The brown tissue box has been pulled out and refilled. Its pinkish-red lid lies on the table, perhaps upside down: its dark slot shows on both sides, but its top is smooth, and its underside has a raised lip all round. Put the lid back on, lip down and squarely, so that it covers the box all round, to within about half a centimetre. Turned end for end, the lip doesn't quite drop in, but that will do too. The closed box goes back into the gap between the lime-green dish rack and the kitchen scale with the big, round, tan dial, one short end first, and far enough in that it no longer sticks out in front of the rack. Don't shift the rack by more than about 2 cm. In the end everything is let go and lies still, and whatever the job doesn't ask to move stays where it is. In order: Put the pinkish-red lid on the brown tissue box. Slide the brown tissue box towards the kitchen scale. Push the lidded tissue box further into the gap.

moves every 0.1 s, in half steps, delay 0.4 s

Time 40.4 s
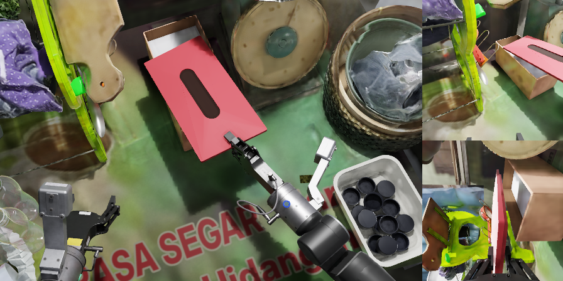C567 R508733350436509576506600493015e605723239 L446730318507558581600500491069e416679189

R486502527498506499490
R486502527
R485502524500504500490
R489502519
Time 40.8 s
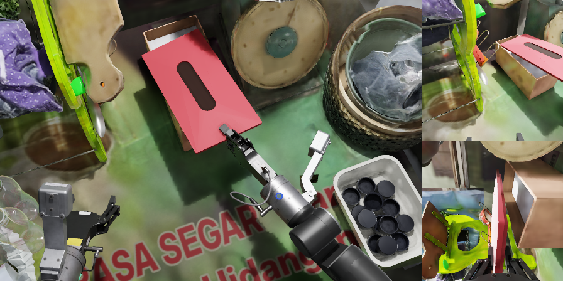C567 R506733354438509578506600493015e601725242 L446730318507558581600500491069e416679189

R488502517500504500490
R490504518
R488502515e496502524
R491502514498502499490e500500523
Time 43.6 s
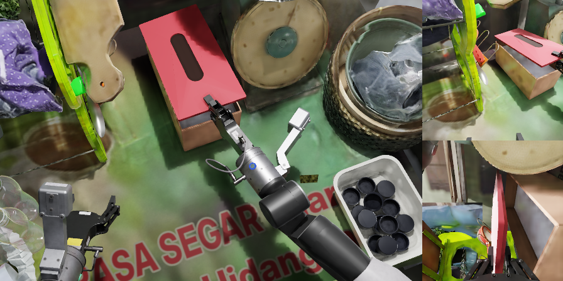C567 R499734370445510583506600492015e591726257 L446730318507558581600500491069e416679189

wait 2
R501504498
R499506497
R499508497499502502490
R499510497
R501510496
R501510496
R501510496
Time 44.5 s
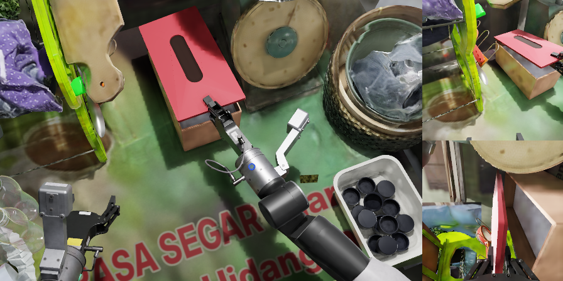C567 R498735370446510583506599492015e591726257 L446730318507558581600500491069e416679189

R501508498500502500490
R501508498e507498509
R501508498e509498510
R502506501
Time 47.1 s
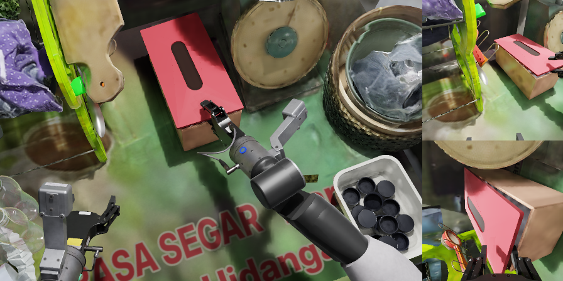C567 R499739366454549574526587458035e589725267 L446730318507558581600500491069e416679189

R504524470503522503493
R503532478501514503486
R498534489503506503487
R503534497504504501491e510500501
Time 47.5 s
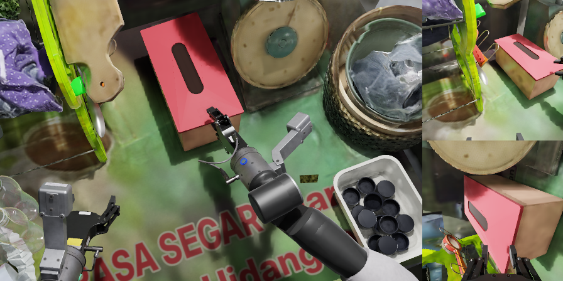C567 R502740363460547579522588458029e589726262 L446730318507558581600500491069e416679189

R503532497e513498506
R504524501503502499500
R501520503504502501500
R501518498
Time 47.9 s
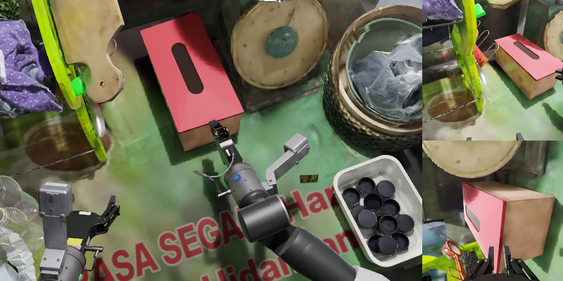C567 R502745360466543584516590460013e587727257 L446730318507558581600500491069e416679189

R503518497500502500488
R502516501502502501488e507498509
R502520501500500500496e511498512
R501514503
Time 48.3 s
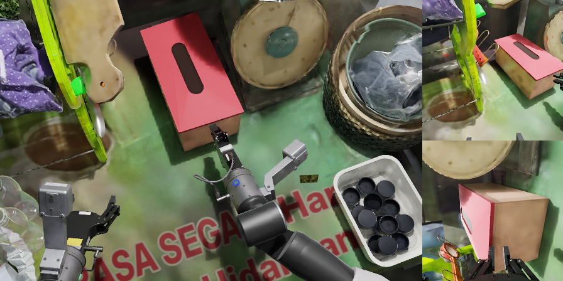C567 R502750360467541585515591461012e588727257 L446730318507558581600500491069e416679189

R501510503503500499500
R500510500
R500512500
R500512500502500501500
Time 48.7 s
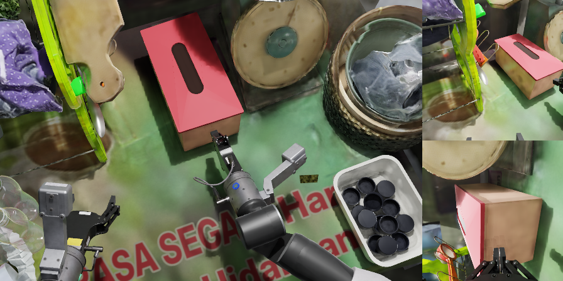C567 R502752360467541585514591462000e589726258 L446730318507558581600500491069e416679189

R500510500
R503512499e509498510
R503510499e509498511
R501506503
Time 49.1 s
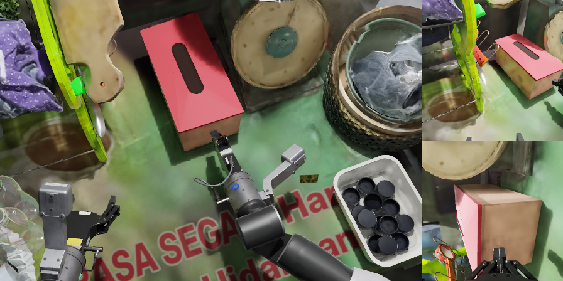C567 R502753361467539586514592464000e589726258 L446730318507558581600500491069e416679189

R501506503
R502508501502500501500
R502508501
R503512499
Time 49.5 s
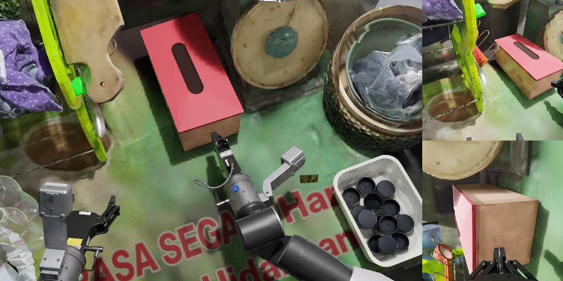C567 R502755361467539586514592464000e589726259 L446730318507558581600500491069e416679189

R502510501
R502510501
R502508501
R502504501e506498508
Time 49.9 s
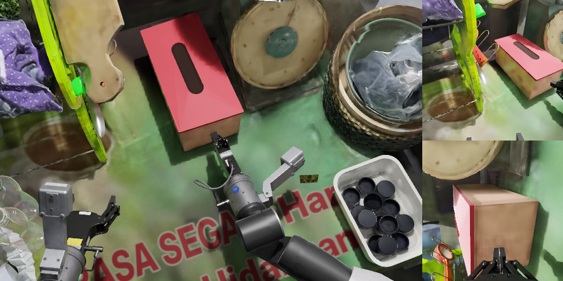C567 R502756361467538587514593465000e589726259 L446730318507558581600500491069e416679189

Re506498508
hold
hold
hold
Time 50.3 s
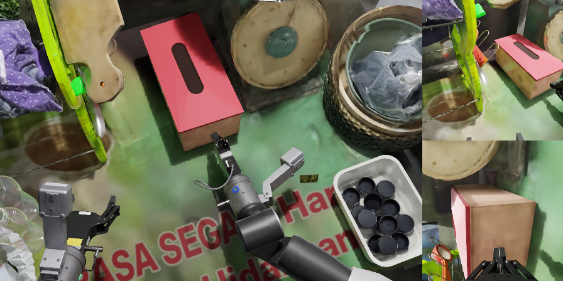C567 R502758361467538586514592464000e589726259 L446730318507558581600500491069e416679189

R497500508
R494500517
R491500520
R493498521
R493498519
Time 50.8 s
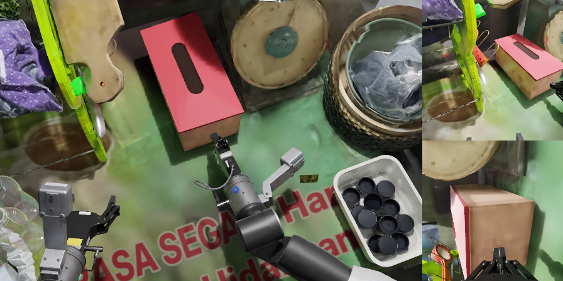C567 R502758361467538586514592464000e589726260 L446730318507558581600500491069e416679189

R493498519
R490498522
R491498526
R493498521
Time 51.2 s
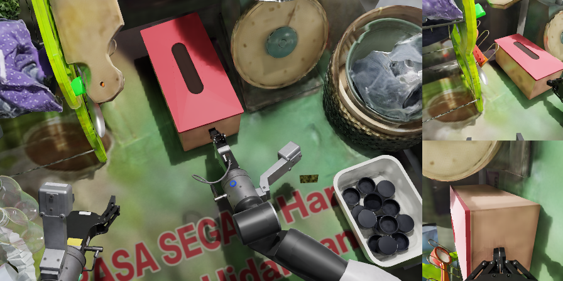C567 R501758365467538586514592465000e587726262 L446730318507558581600500491069e416679189

R493498519e496494524
R492498518e498494525
R493496521
R495496520
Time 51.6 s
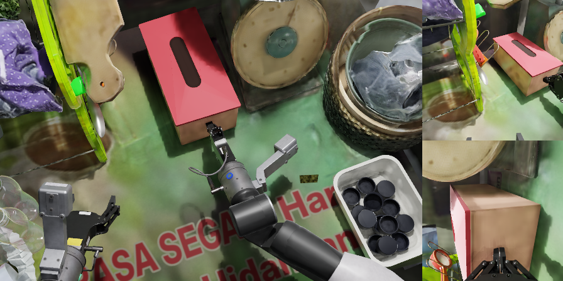C567 R499758369467538586514592465000e585725265 L446730318507558581600500491069e416679189

R495498515
R495498513
R494498513
R494498513
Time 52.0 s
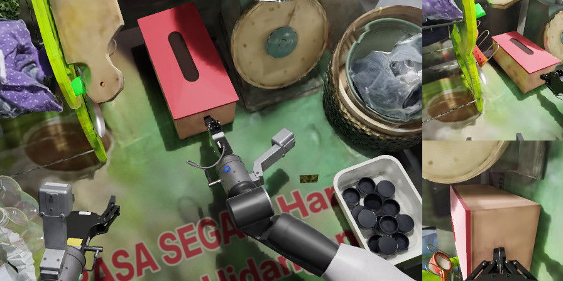C567 R498758372467538586514592465000e584725268 L446730318507558581600500491069e416679189

R496498511
R497498509e502494518
R497498509e504494520
R497498509
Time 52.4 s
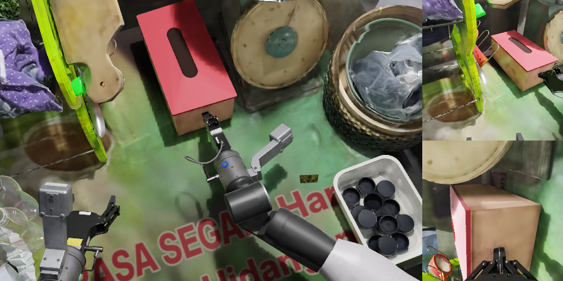C567 R497758374467538586514592465000e583724270 L446730318507558581600500491069e416679189

R499498510
R497498508
R495498507
R495498507
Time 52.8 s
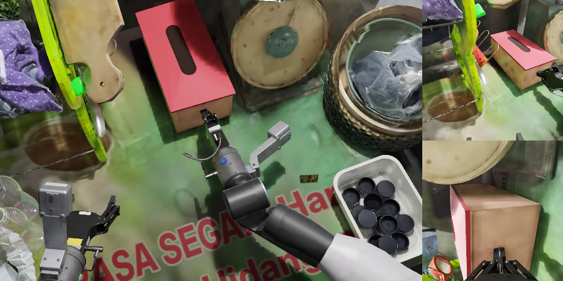C567 R496758376467538586514592464000e582723272 L446730318507558581600500491069e416679189

R495498507
R497498508
R497498508
R497498508e501494515
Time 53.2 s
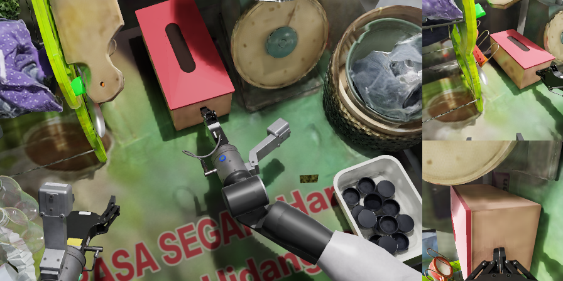C567 R496758377467538586514592465000e582723274 L446730318507558581600500491069e416679189

R497498509e502494518
R497498508
R501498504
hold
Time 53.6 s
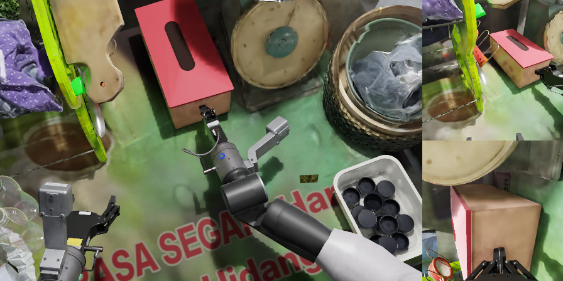C567 R496758378467538586514592464000e581723274 L446730318507558581600500491069e416679189

hold
hold
R504500489502500501514
R510498478502500501509
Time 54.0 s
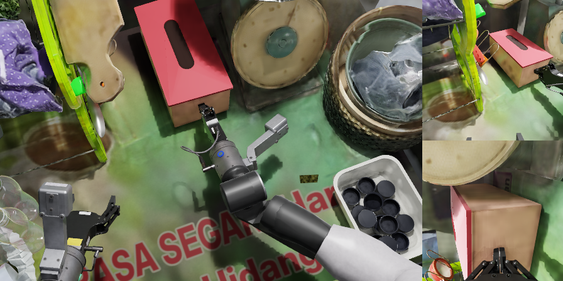C567 R495758379467538586514592465000e582722276 L446730318507558581600500491069e416679189

R511504468500500500506
R511504468
R511504468
R510504472
R512502472498500499540
R512500470498500499540
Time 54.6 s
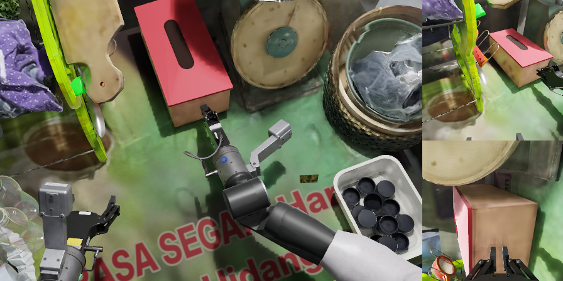C567 R497757375467537587513593466008e585723274 L446730318507558581600500491069e416679189

R514496471500500500537
R514498473500500500517
R513500475498498499507
R510500476
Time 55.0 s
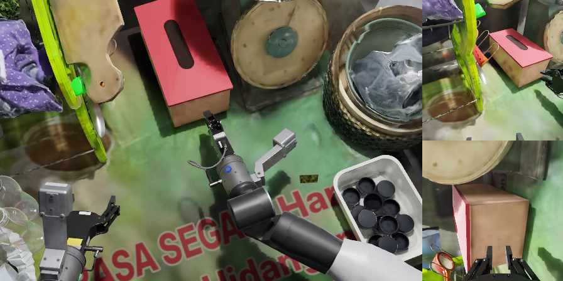C567 R499756371467537587513593465029e588723271 L446730318507558581600500491069e416679189

R509498480
R508490484500500500515
R507482486500500500515
R507476486500500500510
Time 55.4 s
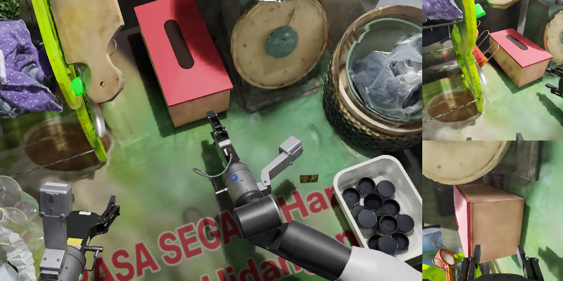C567 R502755366467537587513593465055e592724269 L446730318507558581600500491069e416679189

R507476486
R507476486
R506480489
R503492492
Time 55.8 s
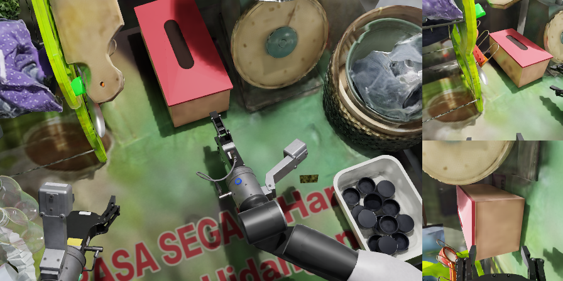C567 R503752364467537587513593465069e594724268 L446730318507558581600500491069e416679189

R501500496
R501504496
hold
hold
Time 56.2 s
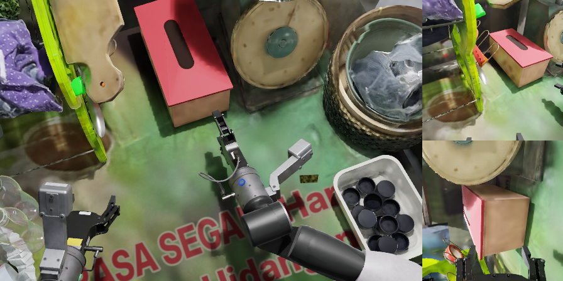C567 R505748362467537587513593466070e597723268 L446730318507558581600500491069e416679189

hold
hold
hold
hold
hold
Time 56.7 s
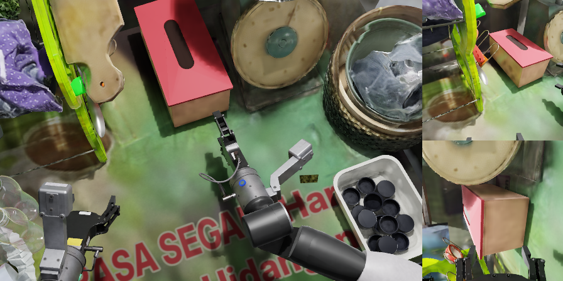C567 R505748362467537587513593465070e597723268 L446730318507558581600500491069e416679189

hold
hold
hold
hold
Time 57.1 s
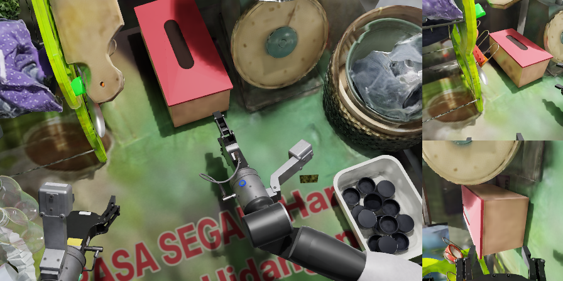C567 R505748361467537587513593465070e597723268 L446730318507558581600500491069e416679189

hold
hold
hold
hold
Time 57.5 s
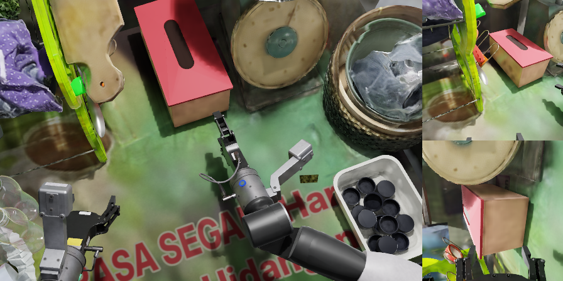C567 R505748361467537587513593465070e597723268 L446730318507558581600500491069e416679189

done
